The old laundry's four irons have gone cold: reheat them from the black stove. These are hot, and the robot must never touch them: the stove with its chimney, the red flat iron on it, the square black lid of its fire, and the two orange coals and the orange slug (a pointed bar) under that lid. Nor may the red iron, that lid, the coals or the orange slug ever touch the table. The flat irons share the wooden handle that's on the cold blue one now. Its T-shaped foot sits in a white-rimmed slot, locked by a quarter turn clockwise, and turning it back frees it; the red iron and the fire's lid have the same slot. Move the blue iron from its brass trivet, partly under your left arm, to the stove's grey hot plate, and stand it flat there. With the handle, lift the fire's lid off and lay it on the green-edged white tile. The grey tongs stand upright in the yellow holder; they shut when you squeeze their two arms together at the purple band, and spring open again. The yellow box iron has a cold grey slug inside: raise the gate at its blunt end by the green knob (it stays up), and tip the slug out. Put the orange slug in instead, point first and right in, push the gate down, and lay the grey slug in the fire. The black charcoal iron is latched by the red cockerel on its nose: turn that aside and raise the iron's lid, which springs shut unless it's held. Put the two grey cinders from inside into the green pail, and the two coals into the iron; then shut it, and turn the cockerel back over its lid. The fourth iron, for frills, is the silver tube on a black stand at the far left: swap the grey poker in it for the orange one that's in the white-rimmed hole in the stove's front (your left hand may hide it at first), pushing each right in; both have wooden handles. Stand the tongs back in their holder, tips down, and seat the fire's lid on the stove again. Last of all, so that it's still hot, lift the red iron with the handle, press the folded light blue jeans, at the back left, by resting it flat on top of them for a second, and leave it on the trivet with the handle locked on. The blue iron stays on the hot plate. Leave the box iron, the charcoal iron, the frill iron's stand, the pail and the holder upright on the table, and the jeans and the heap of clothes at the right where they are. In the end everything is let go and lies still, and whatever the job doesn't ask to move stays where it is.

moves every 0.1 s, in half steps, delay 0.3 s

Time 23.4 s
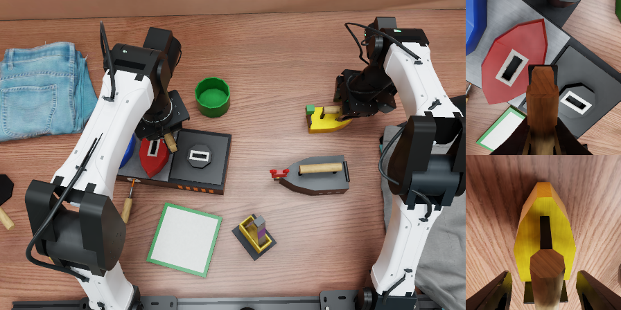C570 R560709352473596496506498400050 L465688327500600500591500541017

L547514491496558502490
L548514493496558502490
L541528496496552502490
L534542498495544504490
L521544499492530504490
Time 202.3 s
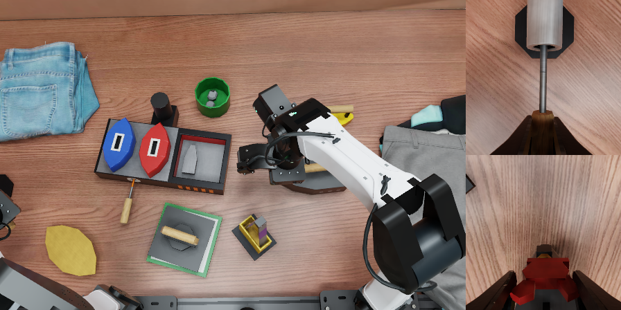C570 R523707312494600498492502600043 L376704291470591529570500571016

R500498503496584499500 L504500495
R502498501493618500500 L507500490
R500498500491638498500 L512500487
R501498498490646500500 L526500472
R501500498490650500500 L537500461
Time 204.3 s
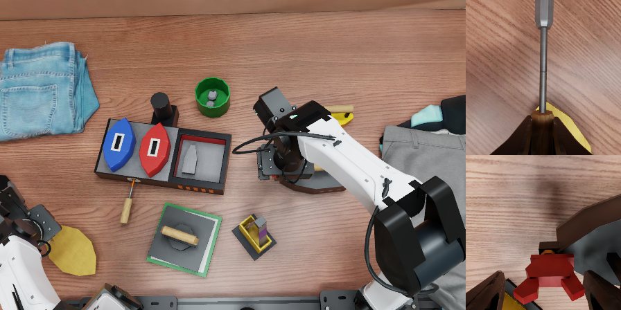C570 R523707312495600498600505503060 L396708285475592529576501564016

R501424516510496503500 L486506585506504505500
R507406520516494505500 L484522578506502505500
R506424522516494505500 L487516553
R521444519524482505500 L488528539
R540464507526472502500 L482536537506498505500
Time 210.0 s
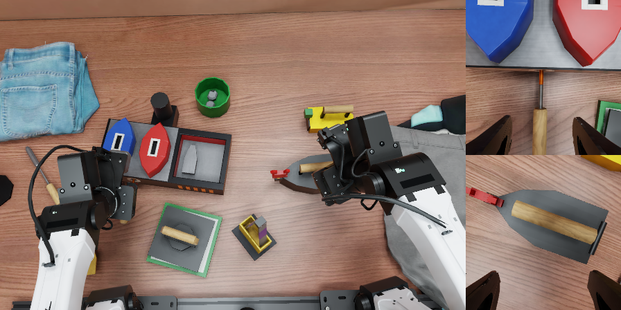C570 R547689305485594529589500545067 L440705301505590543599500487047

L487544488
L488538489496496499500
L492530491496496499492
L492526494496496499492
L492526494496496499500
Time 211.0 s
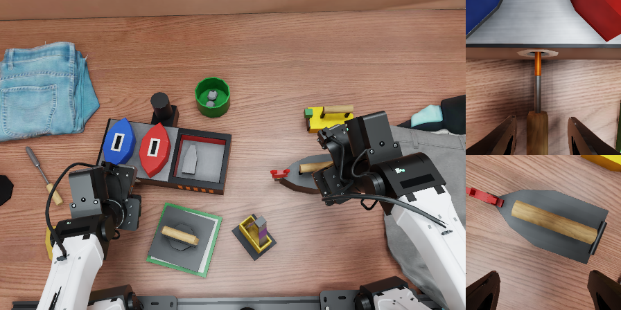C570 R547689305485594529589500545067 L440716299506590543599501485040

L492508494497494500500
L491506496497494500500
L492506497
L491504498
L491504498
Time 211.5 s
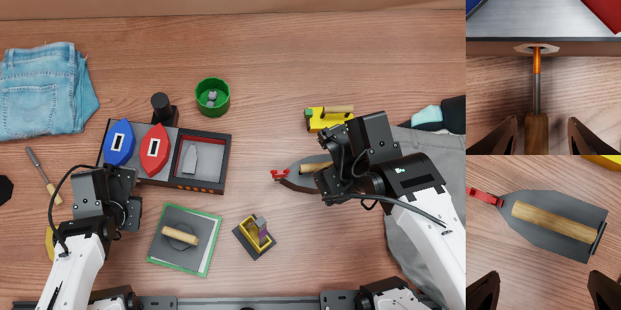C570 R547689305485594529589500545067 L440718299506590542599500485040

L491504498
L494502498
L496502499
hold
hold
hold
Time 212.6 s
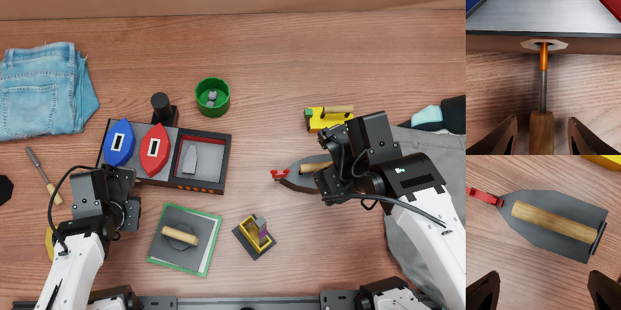C570 R547689305485594529589500545067 L439719298505591541599501487040

L502500501500502500478
L500500500500502500485
L499498502500502500485
L500498500500502500485
L497500498
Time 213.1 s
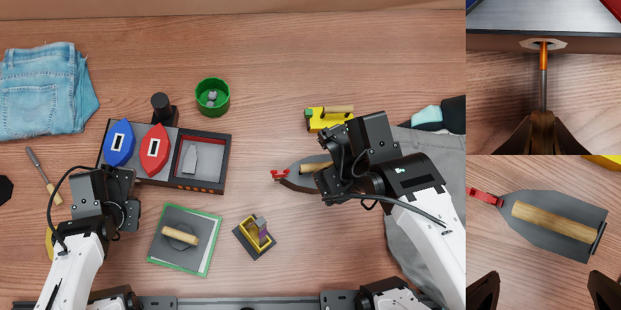C570 R547689305485594529589500545067 L439719298506591541599500487016

L496502495
L496504482500498503490
L496506469
L495506451
L493506440
L492506434
L492504434
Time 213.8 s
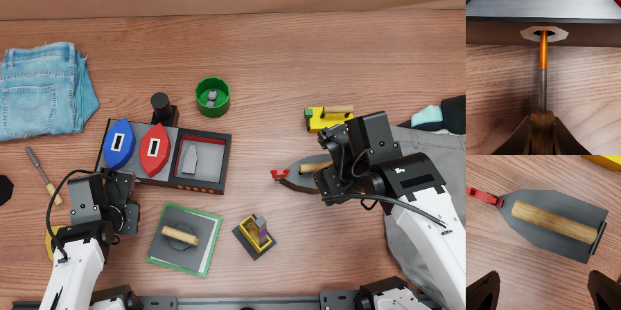C570 R547689305485594529589500545067 L438719295505590542599500487016

L493502437
L492500441
L489482454
L485460466
L478420496507506500490
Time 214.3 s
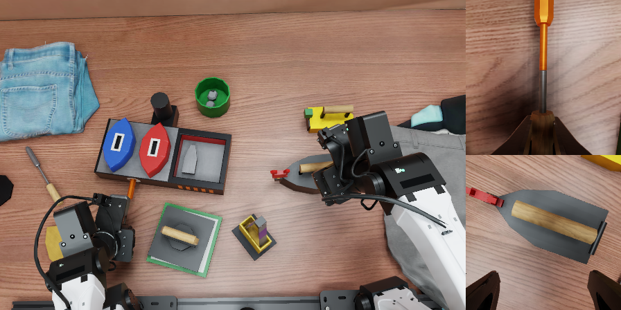C570 R547689305485594529589500545067 L437719281505591541599500489016

L465380529518506503490
L450380550524492505490
L443404549523480503490
L439424544520468500490
L433428545521460499490
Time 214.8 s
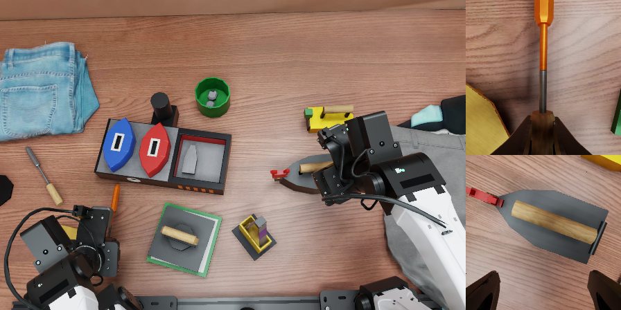C570 R547689305485594529589500545067 L429707277500592540600502496016

L434430538524454501490
L435436526523450503490
L440444512522448504490
L438446506522446504490
L440450497522446507490
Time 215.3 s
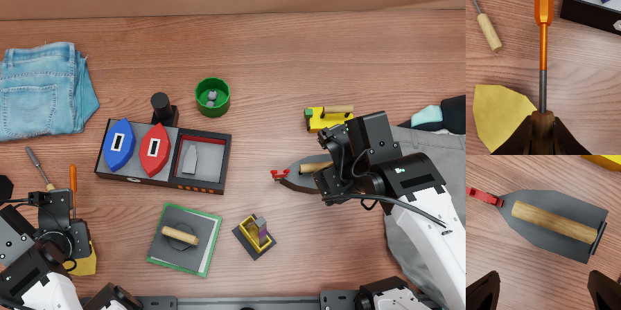C570 R547689305485594529589500545067 L416698282488588546598502521016

L443450492523448510490
L461458495518462509490
L466464492515466506490
L467470490514468505490
L467470490515468506490
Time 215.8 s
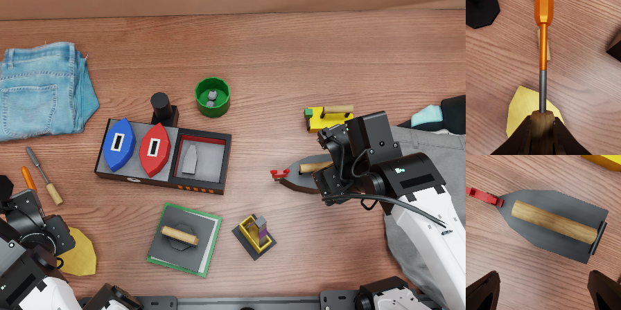C570 R547689305485594529589500545067 L407693281471583548587503548016

L475474493514474505490
L479478494512478504490
L482482494510480503490
L482484494509482504490
L482484494509484504490
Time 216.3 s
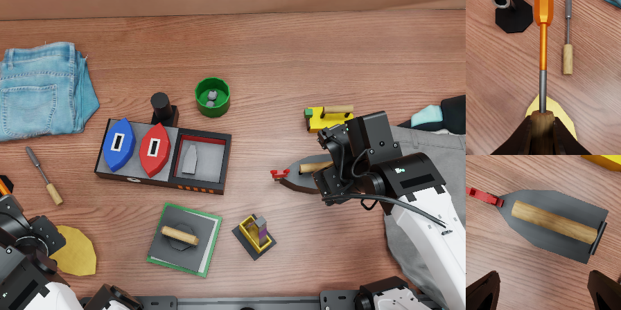C570 R547689305485594529589500545067 L401690279459579546577503564016

L485488494508488503490
L488492493506490502490
L492494497506494502490
L497494500
L499494502
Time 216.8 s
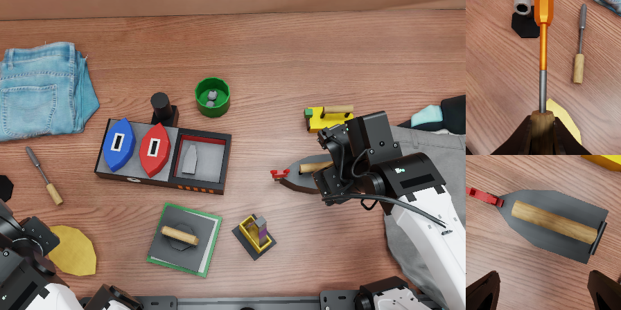C570 R547689305485594529589500545067 L398689278454577544571502570016

L499492502
L499492502
L499492502
L500494503
hold
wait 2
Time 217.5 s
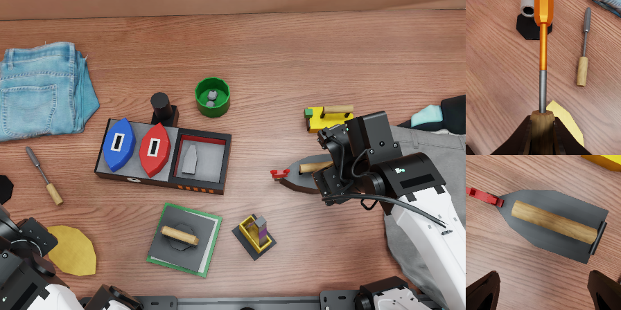C570 R547689305485594529589500545067 L397688278453576544570502572016

hold
L493524492488502489506
L485546484477504477500
L486540485480506480500
L487530490482510481500
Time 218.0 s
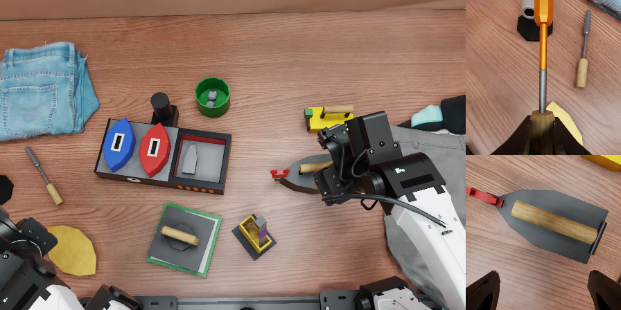C570 R547689305485594529589500545067 L397688277452576544569501572016

L485512496487512488500
L482514497485510486500
L486508499489510492500
L482500504492508494500
L481496505494508498500
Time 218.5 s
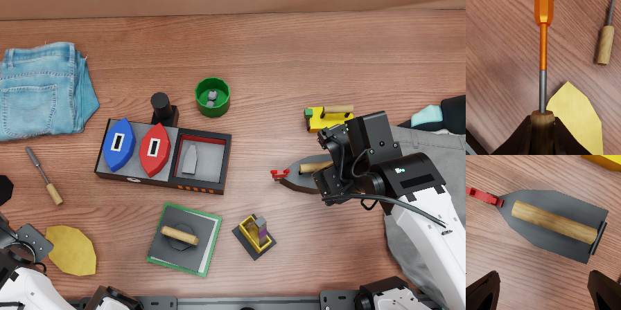C570 R547689305485594529589500545067 L395700273468590530568500573016

L480496507494506498500
L482492507497506500500
L479488511498506503500
L475486516501506506500
L473486519501506506500
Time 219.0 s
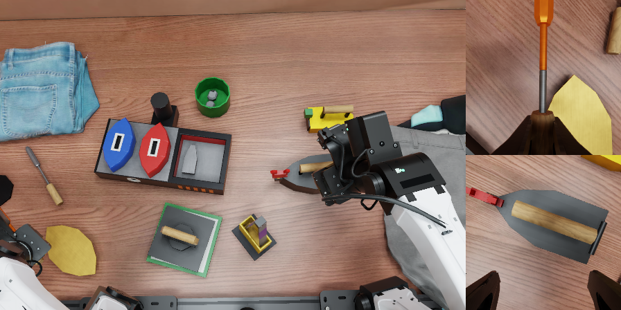C570 R547689305485594529589500545067 L394704273474593526570499572016

L478486516501506506500
L482484514501506506500
L486482512501506506500
L486482512501506506500
L486482512501504506500
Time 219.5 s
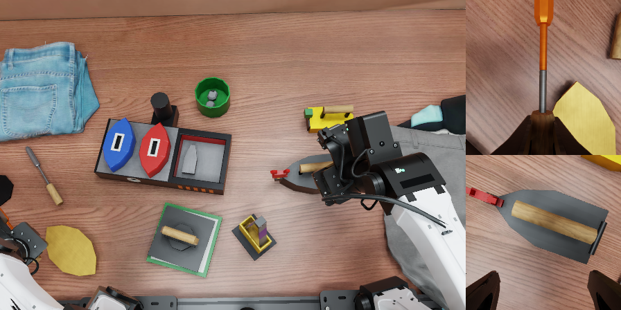C570 R547689305485594529589500545067 L392705274475593526570499572016

L487482510501504506500
L490486507499504504500
L495494504
hold
hold
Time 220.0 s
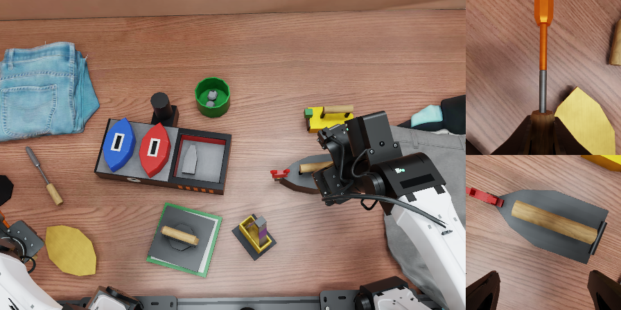C570 R547689305485594529589500545067 L391703275473593527570500571016

hold
hold
hold
hold
L496502505
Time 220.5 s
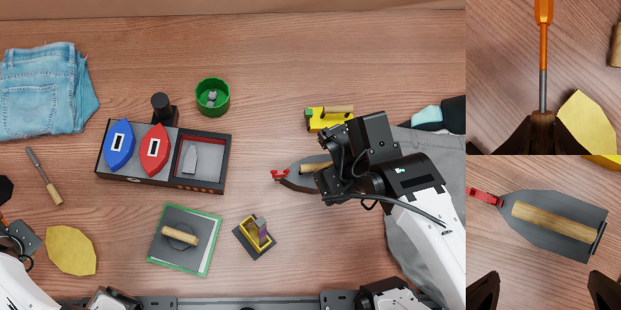C570 R547689305485594529589500545067 L390703275473592527571501570016

L491504508502502501500
L489506512
L485506514502502504500
L485506514
L486506512502500504500
L486506512
L486506512503500502500
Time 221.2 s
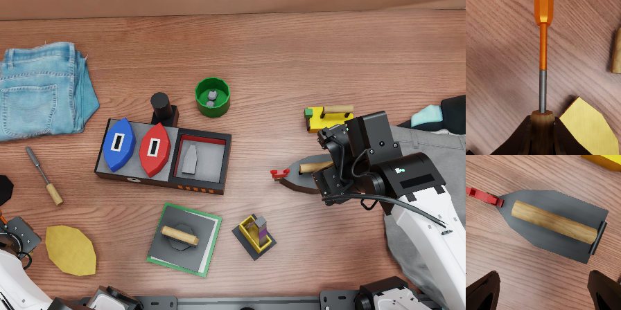C570 R547689305485594529589500545067 L388704277472592527572501569016

L491508506
L492506507502500501500
L491508508503500502500
L491508508
L496508505
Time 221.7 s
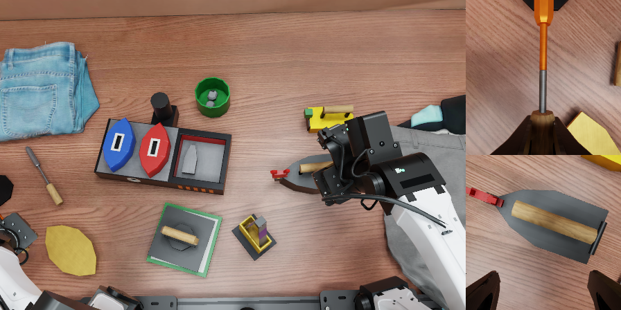C570 R547689305485594529589500545067 L385705279471591528573502569016

L502506501
L502506501
L502506501
L503506500
L503504500
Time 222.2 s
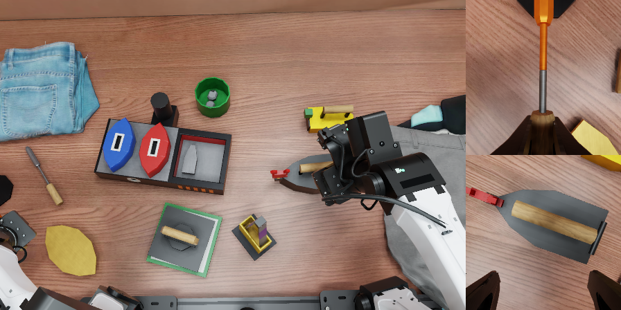C570 R547689305485594529589500545067 L384705280469591529573503568016

L504504498
L504504498
L504504498
L504504498
L504504498
L504504498
L504504498
L499502504500498497509
L494498511
L487494520498498493500
L478486529498496493500
L469482534
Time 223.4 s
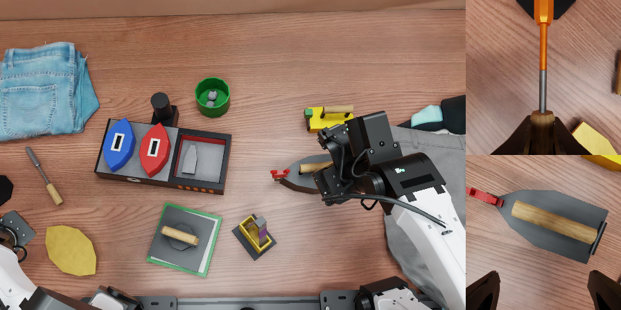C570 R547689305485594529589500545067 L384706280470591529572502569016

L469484531497498500500
L473486522
L475488519
L477488517496500502500
L475488519
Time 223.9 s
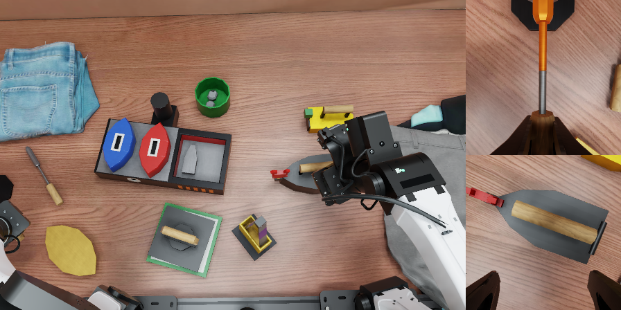C570 R547689305485594529589500545067 L381706285473592528572499570016

L478488516
L479490514
L479490514
L478492516497500500500
L482492511
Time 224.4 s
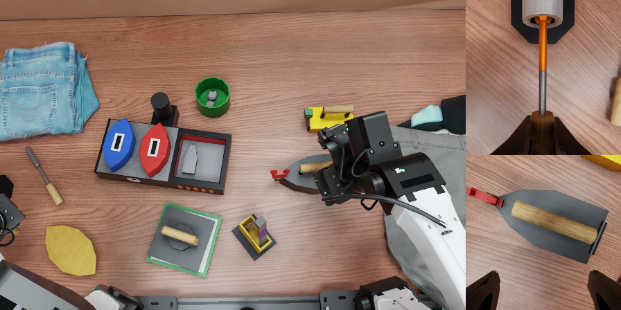C570 R547689305485594529589500545067 L378706288474593527572500570016

L486490509
L491490506
L491490506
L491490506
L491490506
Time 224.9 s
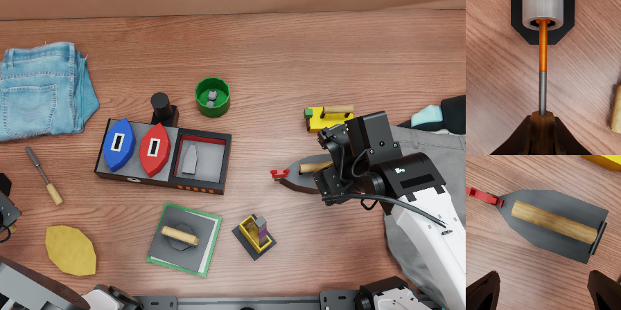C570 R547689305485594529589500545067 L376706289474593527572499570016

L491492506
L493494502
L494496501
L497496500
hold
hold
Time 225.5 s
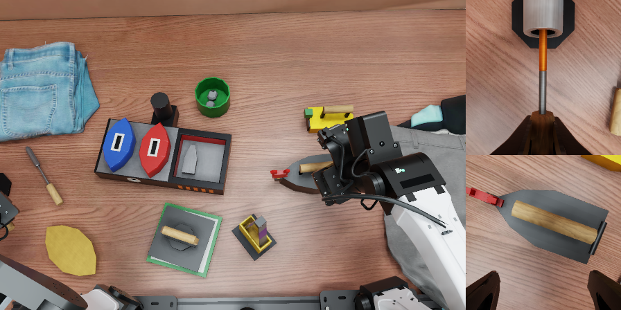C570 R547689305485594529589500545067 L376705290474593527572500570016

hold
hold
hold
hold
L499502502
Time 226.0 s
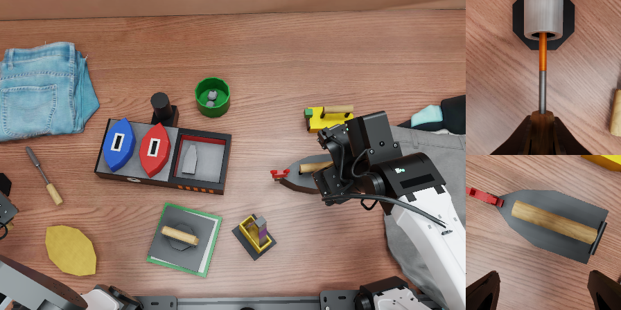C570 R547689305485594529589500545067 L375705290474593527572500570016

L499504502
L495504504
L494504505500500503500
L492504507
L494504508502500504500
L494504505
L498504503
L499506502
L499506502
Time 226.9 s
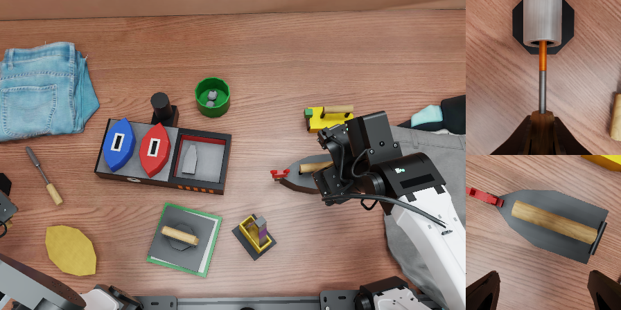C570 R547689305485594529589500545067 L374705291473592527572501569016

L499506502
L500506500
L501506498
L502506497
L505506496
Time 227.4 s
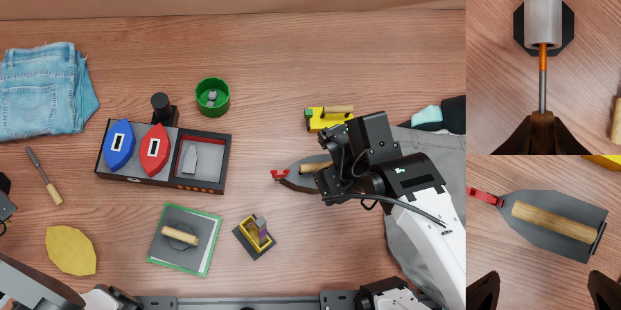C570 R547689305485594529589500545067 L374705292472592528572501570016

L504506495
L504506495
L505506496
L502504497
L502504497
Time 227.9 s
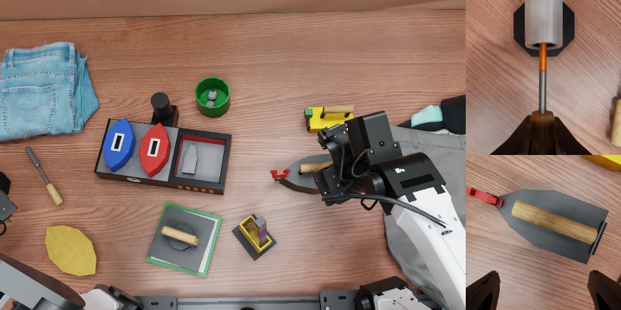C570 R547689305485594529589500545067 L374705292472592528572501570016

L502504497
L502504497498500499528
L502502497498500499528
L501502498498500499514
hold
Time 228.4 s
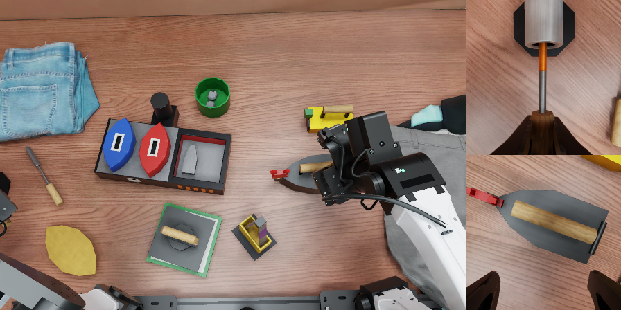C570 R547689305485594529589500545067 L374705292472592528572501570023

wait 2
L500474500
L500450503
L496420522504502505500
L493396540509504512500
L512416560512508514500
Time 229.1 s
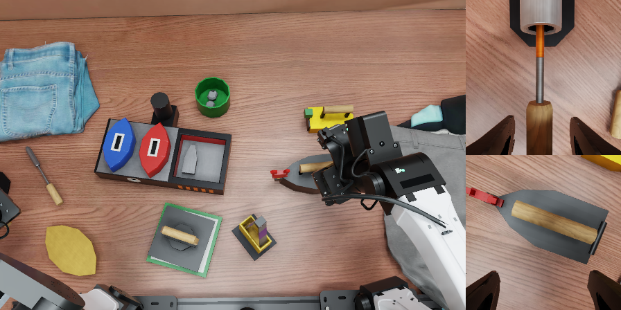C570 R547689305485594529589500545067 L376706290476594525572500570043

L527442571513510512500
L533464565510508510500
L534474564510506510500
L535480567510506510500
L534484561510506507500
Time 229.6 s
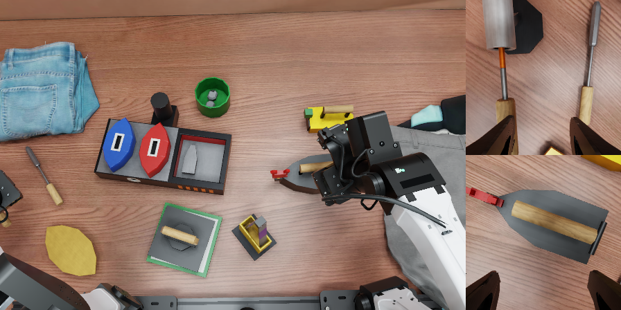C570 R547689305485594529589500545067 L382697299478594527577500564043

L527504543508502506500
L517520531506500505500
L515530519
L510530510500500500505
L504528505500498500505
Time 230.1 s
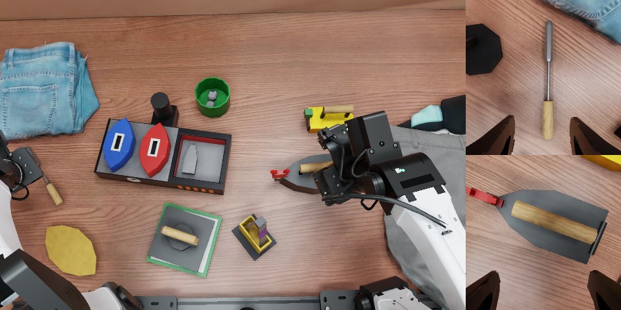C570 R547689305485594529589500545067 L389697310476591533581500559043

L499524502
L499522502
L500518503
L500518503
L500518503
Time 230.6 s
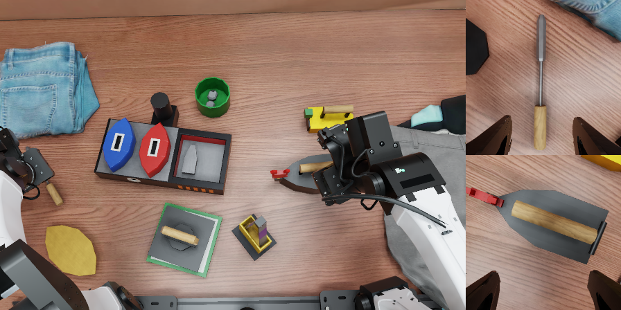C570 R547689305485594529589500545067 L390703312476591533581500559048

L502516501
L502508501
L500502503
L499500504
L499500504
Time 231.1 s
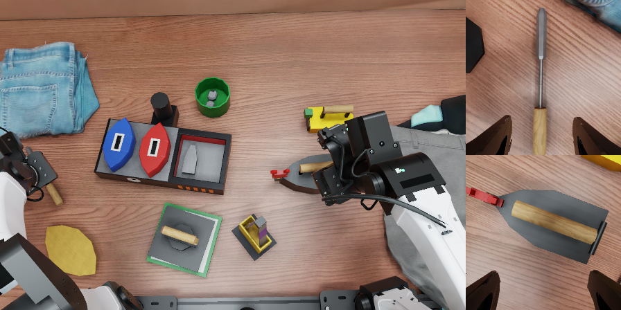C570 R547689305485594529589500545067 L391706311476591533580500560048

L499500504
hold
hold
hold
hold
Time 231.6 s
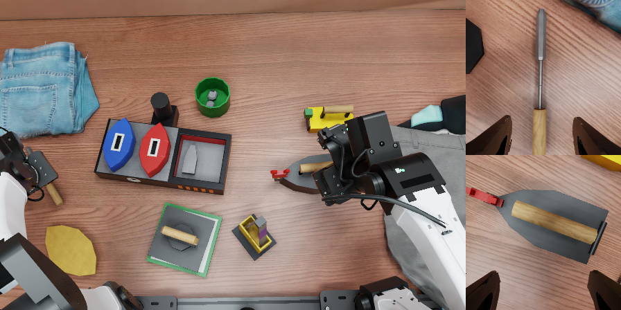C570 R547689305485594529589500545067 L390706312475591533580500560048

L500524493
L501544486
L505542481
L505540481497498498500
L500530487
L498534486
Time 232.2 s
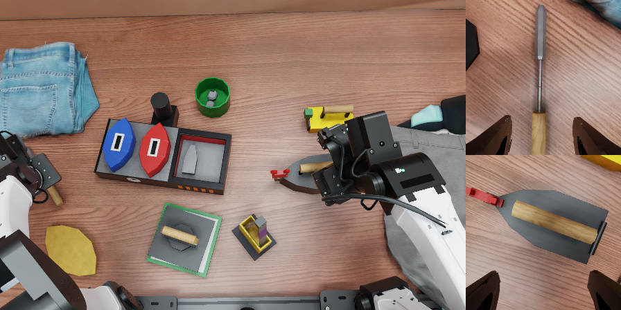C570 R547689306485594529589500545067 L391710311475591534580500560048

L498528486
L496522489500498500492
L494518491500498500492
L493518492
L493518492
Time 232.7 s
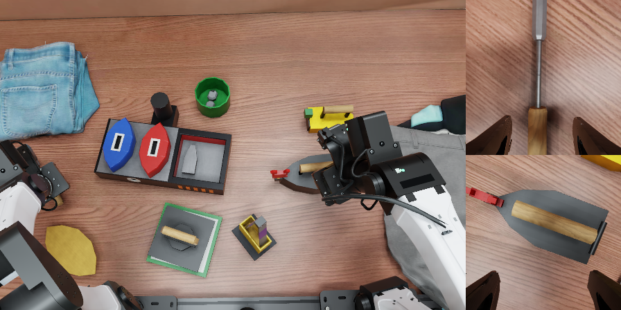C570 R547689306485594529589500545067 L392717309475591533580500560046

L493516492
L493514492
L492508494
L492504494
L492500494
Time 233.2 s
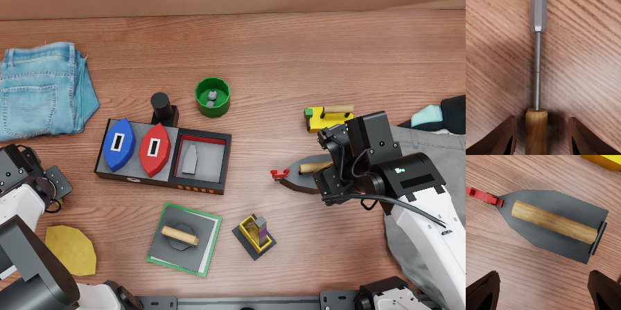C570 R547689306485594529589500545067 L393721309475591533580500560041

L492500494
L492500494
L491500496
L492500494
L495500496
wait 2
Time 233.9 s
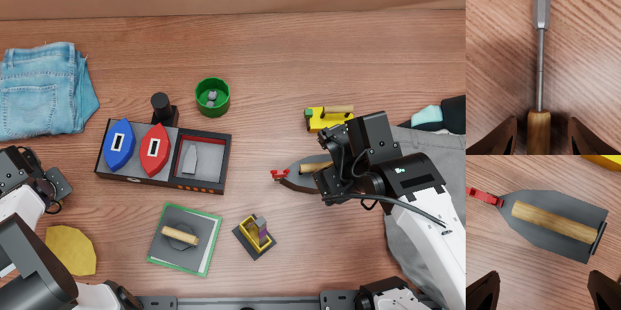C570 R547689306485594529589500545067 L392722308475591533580500560041

hold
L500500500500502500480
L502500501500502500480
L502500501500502500470
L502500501500502500479
